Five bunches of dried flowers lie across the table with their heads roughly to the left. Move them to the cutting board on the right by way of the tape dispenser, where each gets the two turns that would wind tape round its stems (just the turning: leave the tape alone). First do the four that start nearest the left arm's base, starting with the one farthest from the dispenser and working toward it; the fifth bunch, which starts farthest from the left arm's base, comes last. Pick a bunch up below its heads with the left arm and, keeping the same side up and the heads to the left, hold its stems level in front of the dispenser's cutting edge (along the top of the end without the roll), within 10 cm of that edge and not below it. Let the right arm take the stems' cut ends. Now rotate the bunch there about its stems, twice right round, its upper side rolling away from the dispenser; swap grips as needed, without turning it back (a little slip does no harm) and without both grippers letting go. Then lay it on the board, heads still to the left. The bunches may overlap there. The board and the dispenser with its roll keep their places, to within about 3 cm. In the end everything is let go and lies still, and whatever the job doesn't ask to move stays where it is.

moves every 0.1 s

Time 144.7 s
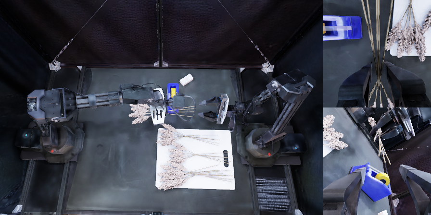C570 R541708321400496499503423563055 L500711318524597501503500400015

R500500494421494499500 L498500501
R500501496411494498500 L498501501
R500501497421495499500 L498501501
R500500499412495499500 L499501501
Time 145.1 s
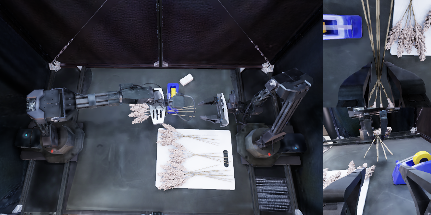C570 R541709320400496498498523597055 L500711318524597501504500400015

R499500498422495499500
R489499498434496499500
R479499498442496499500
R468498495449495500491
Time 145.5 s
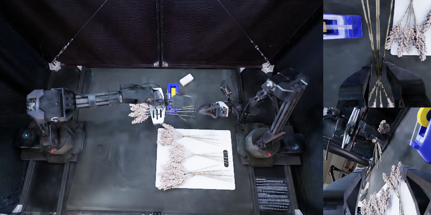C570 R537708320400497499497591542053 L500711318524597501504500400015

R463498496455496500491
R472498497473497500485
R482498498490498500489
R493498501499499501486
